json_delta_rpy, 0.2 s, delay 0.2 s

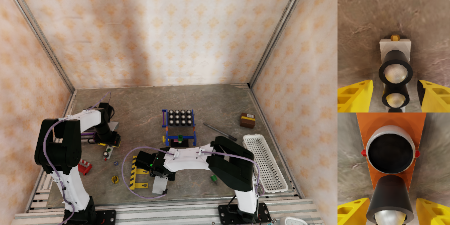R 182 12 15, 26 -4 -97, 19 98 1, 53. L 334 277 22, 0 0 -100, -19 -98 0, 53. Camera -119 16 833, 62 -4 -78, -5 -100 2

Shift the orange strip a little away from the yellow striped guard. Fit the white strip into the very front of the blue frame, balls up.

{"left": {"position": {"x": -0.1, "y": -0.1, "z": 0.7}}}
